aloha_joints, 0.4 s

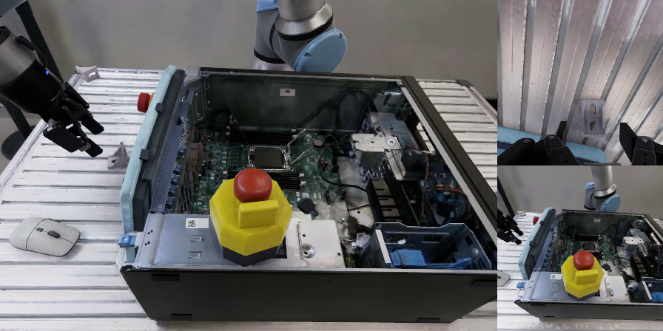R joints 23 -67 100 -98 -86 -172, 375 323 70, -41 -10 -90, 24 -97 0, 62. Camera 111 772 480, -5 -69 -73, -100 3 5
[0.395, -1.167, 1.750, -1.704, -1.499, -3.010, 0.71]

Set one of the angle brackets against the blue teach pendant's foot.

[0.396, -1.155, 1.800, -1.767, -1.502, -3.014, 0.71]
